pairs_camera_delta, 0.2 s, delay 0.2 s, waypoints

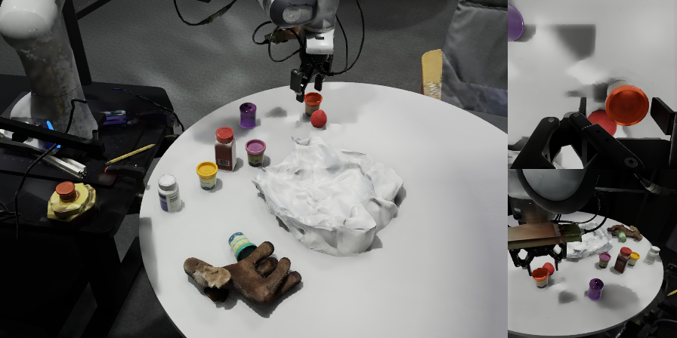R 148 -201 1451, -3 73 68, 70 -47 54, 73. Camera 906, 0 -73 -68

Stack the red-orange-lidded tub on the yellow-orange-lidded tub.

position x=+10 y=+13 z=+15 rotation rx=-0.2 ry=+1.1 rz=-1.2 grip=-13
